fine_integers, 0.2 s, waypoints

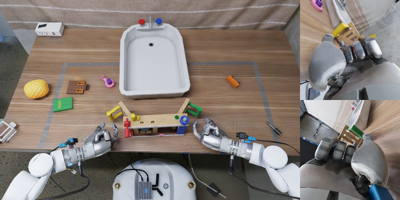R 455 -205 67, 97 22 -9, 22 -97 0, 34, tips -51 -140 234, -47 -182 234, -20 -142 134, 1 -143 131, 21 -149 123. L 441 193 65, 99 -15 -9, -15 -99 1, 32, tips -67 145 219, -66 186 220, -32 149 122, -11 150 120, 9 156 112. Camera 158 9 845, 46 1 -89, -1 -100 -1
45541,-20536,6666,-22010,-2547,-20108,3374,-5084,-13995,23397,-4743,-18167,23398,-1989,-14217,13432,114,-14306,13090,2079,-14853,12343,44122,19307,6503,22336,-1532,20474,3223,-6662,14459,21929,-6553,18612,21987,-3168,14906,12228,-1058,15048,11962,904,15643,11243

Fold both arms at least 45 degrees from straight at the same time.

47136,-20130,6867,-21860,-2652,-20086,3608,-5085,-13997,23397,-4736,-18145,23393,-1991,-14222,13425,114,-14307,13090,2079,-14853,12343,45604,19026,6541,22286,-1515,20593,3447,-6644,14505,21919,-6527,18544,21975,-3168,14905,12229,-1060,15052,11956,904,15644,11243
